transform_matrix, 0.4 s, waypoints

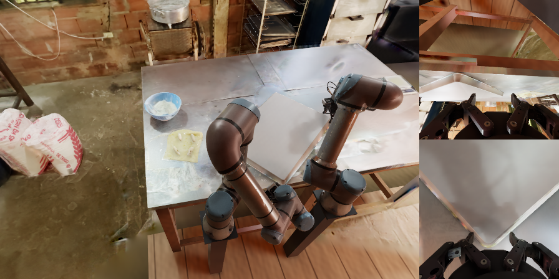R 568 -572 20, 0 0 -100, 100 -6 0, 88. L 116 28 85, 84 9 -53, -10 100 0, 88. Camera -418 432 1167, 63 -12 -76, -19 -98 0
right matrix: 0.062 0.998 -0.003 0.568 0.998 -0.062 0.001 -0.572 0.001 -0.004 -1.000 0.020; gripper: 0.088
left matrix: -0.527 -0.099 0.844 0.116 -0.049 0.995 0.087 0.028 -0.849 0.005 -0.529 0.085; gripper: 0.088

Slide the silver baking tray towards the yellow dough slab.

right matrix: 0.044 0.999 -0.004 0.595 0.999 -0.044 0.006 -0.551 0.005 -0.004 -1.000 0.017
left matrix: -0.526 -0.100 0.844 0.115 -0.050 0.995 0.086 0.028 -0.849 0.003 -0.529 0.085
